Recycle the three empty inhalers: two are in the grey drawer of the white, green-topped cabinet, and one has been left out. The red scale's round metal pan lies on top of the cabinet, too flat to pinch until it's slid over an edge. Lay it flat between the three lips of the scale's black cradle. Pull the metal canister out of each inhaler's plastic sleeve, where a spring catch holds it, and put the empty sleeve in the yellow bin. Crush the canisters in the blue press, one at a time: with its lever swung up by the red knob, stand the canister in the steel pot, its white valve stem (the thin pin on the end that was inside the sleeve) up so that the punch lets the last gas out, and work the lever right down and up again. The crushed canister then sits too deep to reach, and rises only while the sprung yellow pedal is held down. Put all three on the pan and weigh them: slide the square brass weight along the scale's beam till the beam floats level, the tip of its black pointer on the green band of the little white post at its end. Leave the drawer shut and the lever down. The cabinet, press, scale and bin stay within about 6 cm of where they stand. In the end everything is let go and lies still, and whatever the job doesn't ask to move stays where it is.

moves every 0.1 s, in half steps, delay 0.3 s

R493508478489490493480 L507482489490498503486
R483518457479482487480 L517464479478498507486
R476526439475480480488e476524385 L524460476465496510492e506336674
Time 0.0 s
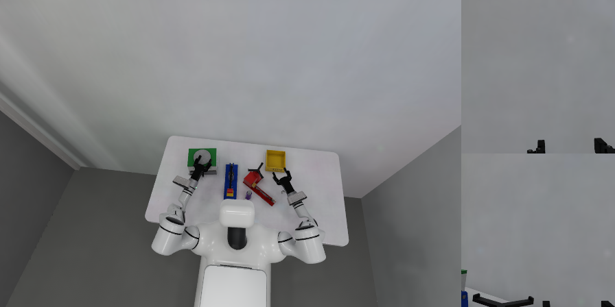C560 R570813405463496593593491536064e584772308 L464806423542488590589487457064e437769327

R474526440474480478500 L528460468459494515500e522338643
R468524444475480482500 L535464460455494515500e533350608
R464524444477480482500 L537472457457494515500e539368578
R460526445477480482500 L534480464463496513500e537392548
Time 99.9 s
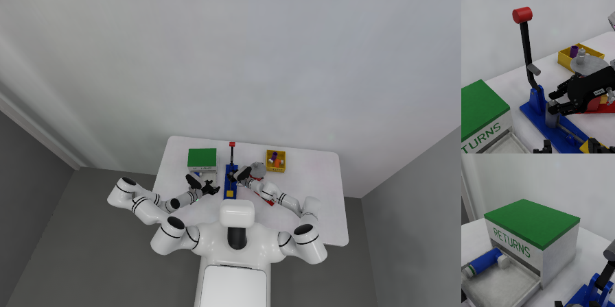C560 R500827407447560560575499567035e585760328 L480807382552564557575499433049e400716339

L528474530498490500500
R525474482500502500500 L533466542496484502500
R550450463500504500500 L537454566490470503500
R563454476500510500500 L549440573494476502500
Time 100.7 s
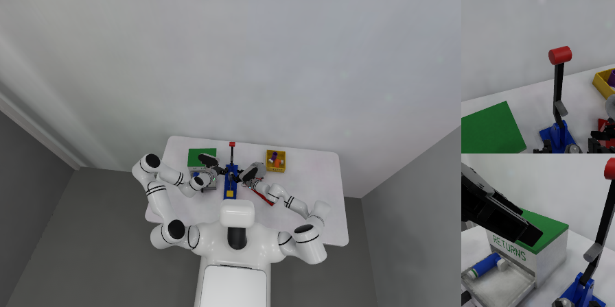C560 R508817403449560562577500563035e594760322 L489794403530572563592497460049e425698354

R546472501498512500500e516504473 L523472541492482505500
R556470500498516500500 L534456556494478502500
R536484500500508500500 L526474530498488500500
R514496499 L524480528496488500500
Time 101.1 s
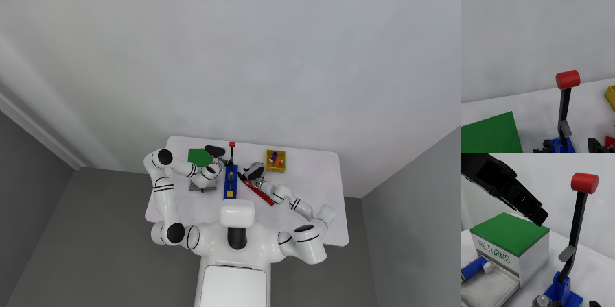C560 R517812404454560566582500557035e599760318 L494787411520575563596498472049e438689355

R504502500 L523476543492480503500
L533464550496478500500
L524482526496486500500
L511510519498494500500
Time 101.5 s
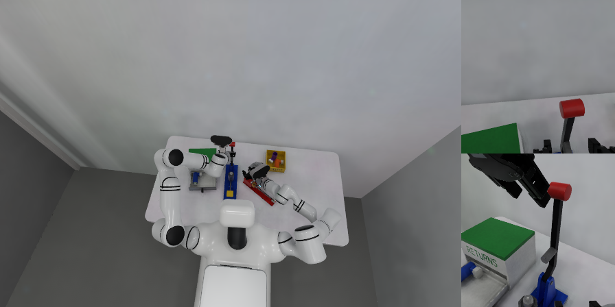C560 R522809404457560568585500553035e601759315 L498781420511577563599500484049e449684354

L505524522
L503528520
L503524516498498502500
L501518512
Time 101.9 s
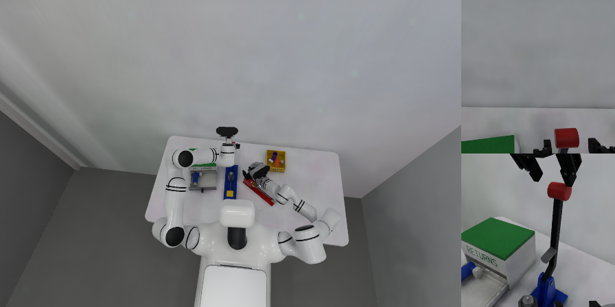C560 R522809404457560568585500553035e601759315 L502778428506578562600499492049e456686354

L501516508
L500516506
L502518506
L501516508
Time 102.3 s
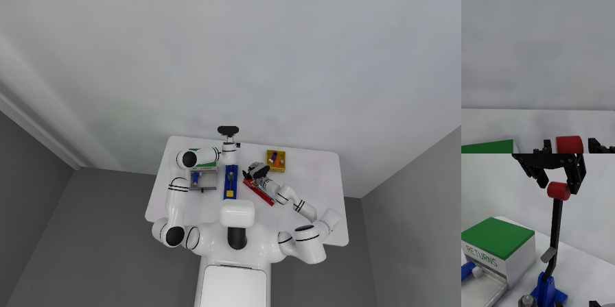C560 R522809404457560568585500553035e601759315 L502782431504578562600500493049e459690356

L501516508
L500512504
L500508498
hold
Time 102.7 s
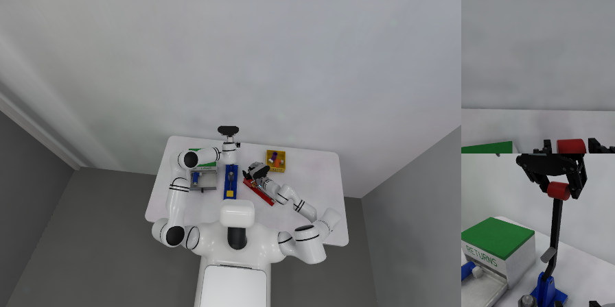C560 R522809404457560568585500553035e601759315 L503784433504578562600500493049e459692356

hold
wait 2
L500502498500500500478
L500502500500500500478
L500502500500500500486
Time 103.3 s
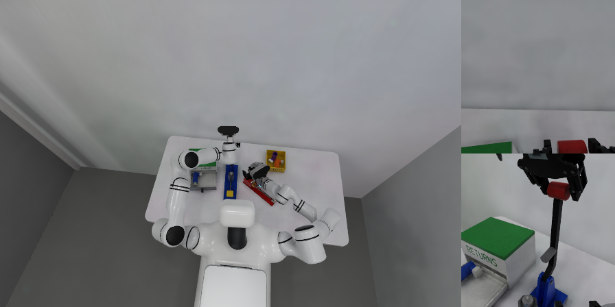C560 R522809404457560568585500553035e601759315 L503785433504578562600500493049e459693356

L500500500500500500495
L500500500500500500495
L500500500500500500495
L498496470494500500505
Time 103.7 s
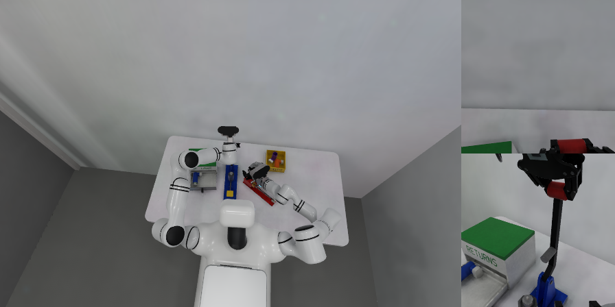C560 R523809404457560568585500553035e601759315 L503785433504578562600500493032e459693356

L496492440488500501500
L493492432488500501500
L495498432488500501500
L495502428488500501500
L496504434490500501500
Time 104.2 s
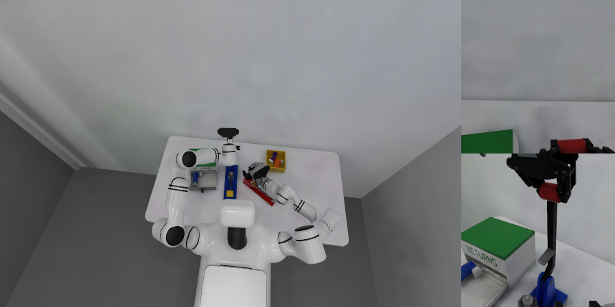C560 R523809404457560568585500553035e601759315 L502784426504581558600500493032e458690356

L496510436488500501500
L496516434488500501500
L494516440490500501500
L496522444490500501500
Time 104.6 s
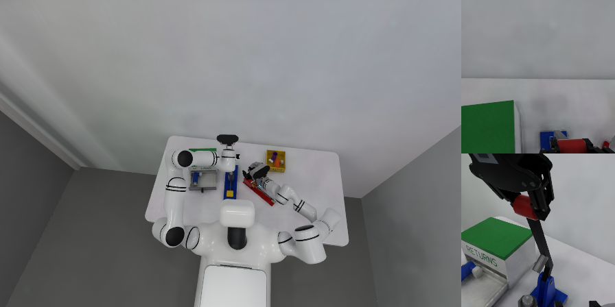C560 R523809404457560568585500553035e601759315 L501786410504586550600500493032e456685354

L496528444490500501500
L496530446490500501500
L498538446488500501500
L498546446488500501500
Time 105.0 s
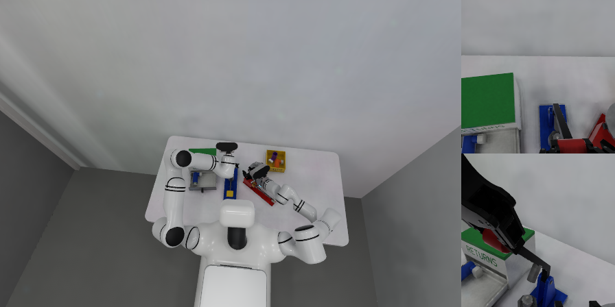C560 R523809404457560568585500553035e601759315 L500791400503590544600500493032e455685354

L498548448488500501500
L497552454488500501490
L497560456486500501490
L498540472490500501490
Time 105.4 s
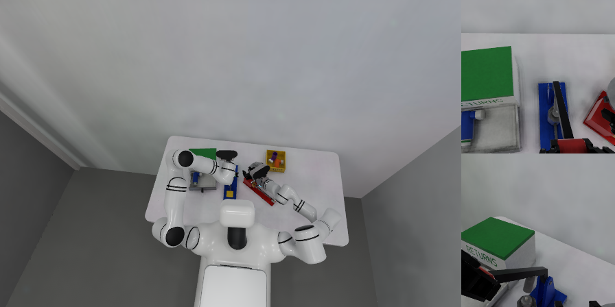C560 R523809404457560568585500553035e601759315 L499799390503593538600500493032e456687355

L499536480492500501490
L498550476490500501490
L498562474490500501490
L499562478490500501490
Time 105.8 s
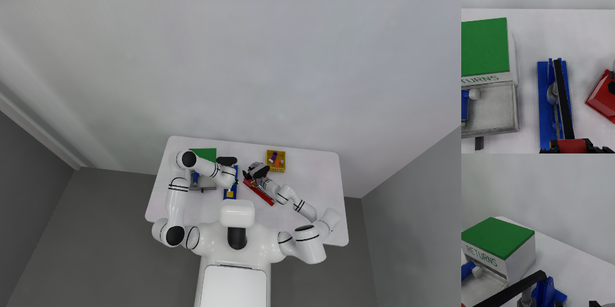C560 R523809404457560568585500553035e601759315 L499808383502595531600500493032e458693356

L499548486492500501490e499546510
L499536490494500500490e497536508
L500524494
L500518498496500500490
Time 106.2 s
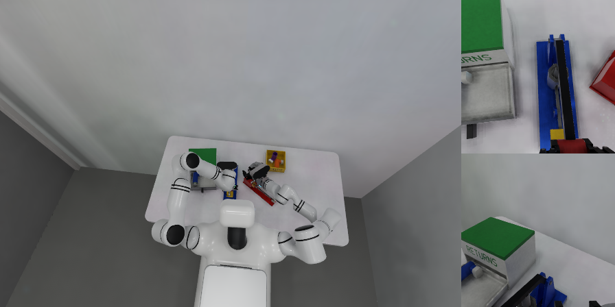C560 R523809404457560568585500553035e601759315 L499819378502597524600500493032e459700358

L500518498
L500516498
L500510500
L500506500
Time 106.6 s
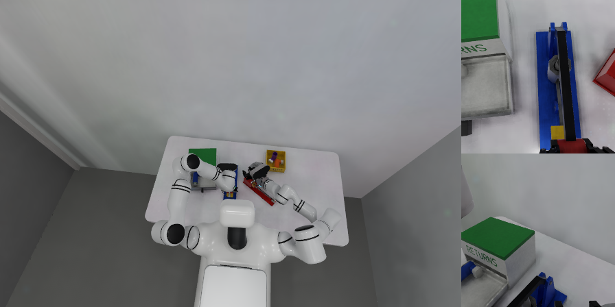C560 R522809404457560568585500553035e601759315 L499823377501598521600500493032e459705359

L500482504502500500506
L501458508506500500500
L501434518512500499500
L502424526514500499500
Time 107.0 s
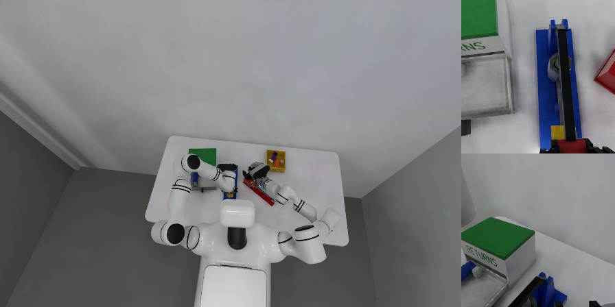C560 R522809404457560568585500553035e601759315 L499824377501598521600500493032e459705359

L503414540516500499500
L503406550518500499500
L504410562518500499500
L505416570518500499500
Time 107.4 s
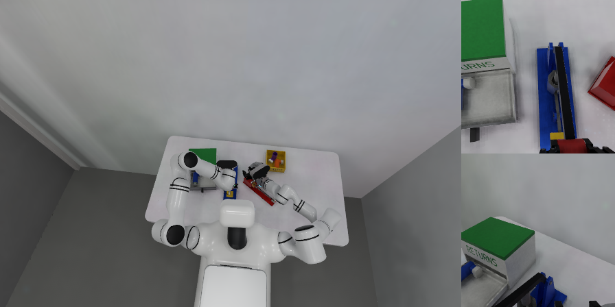C560 R523809404457560568585500553035e601759315 L499812381502596528600500493032e458696358

L505426580520500499500
L506432590520500499500
L506450586518500497500e490502503
L506464582516498497500e492510507
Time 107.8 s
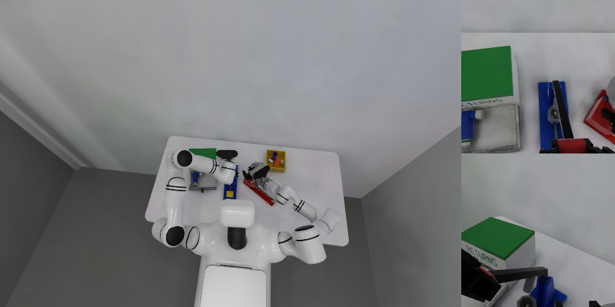C560 R523809404457560568585500553035e601759315 L500796392503592539600500493032e455688355

L504476566512498499500
L504484564512498499500
L504490566512500499500
L504494562510500499500
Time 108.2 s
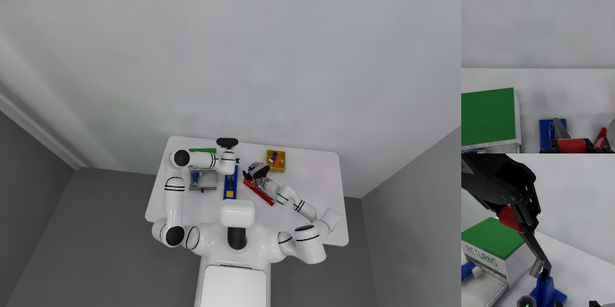C560 R523809404457560568585500553035e601759315 L501786409504587550600500493032e454687355

L502498536
L502502530504500500500
L502504532506500500500
L502504530
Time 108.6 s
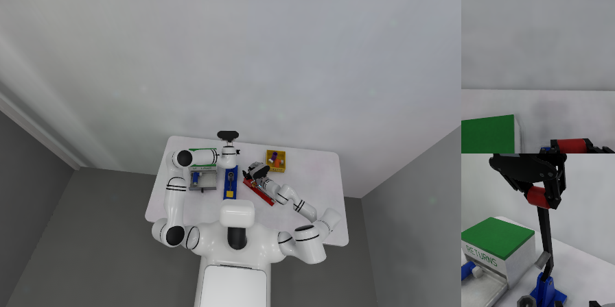C560 R523809404457560568585500553035e601759315 L502784422504583556600500493032e455690356

L501504522504500500500
L501504518
L503504516502500500500
L501504514
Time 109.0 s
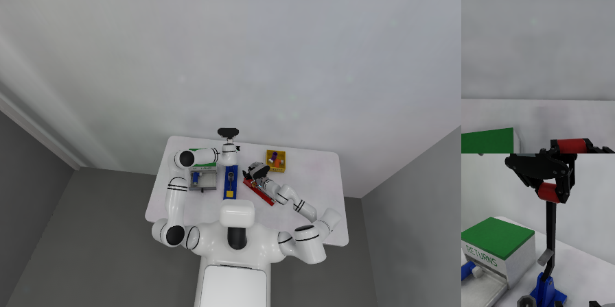C560 R523809404457560568585500553035e601759315 L502784428504581559600500493032e456693357

L501504512502500500500
L501502512504500500500
L501502512
L502502506
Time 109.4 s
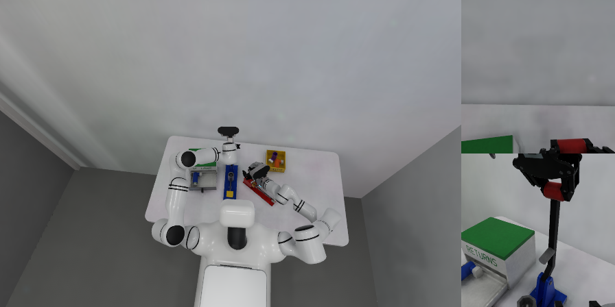C560 R523809404457560568585500553035e601759315 L502785431504580560600500493032e457694357

hold
L500500500500500500514
L500500500500500500514
L500500500500500498510
